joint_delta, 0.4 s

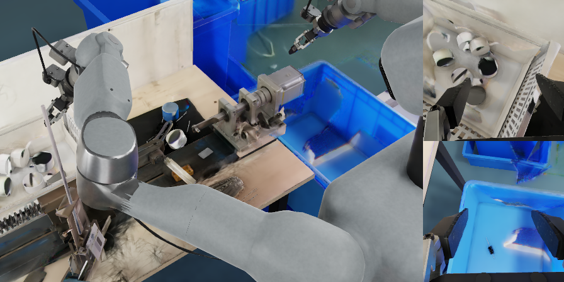R joints 47 32 -96 71 107 -39 1, 687 -424 153, 54 7 -84, 13 -99 1, 74. L joints -36 -62 76 -54 -147 23 -61, 784 315 198, 49 28 -82, 50 -87 0, 74. Camera -205 541 1077, 56 -40 -72, -58 -81 0

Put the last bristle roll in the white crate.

R500500500501500500500501 L590429340514456537427501
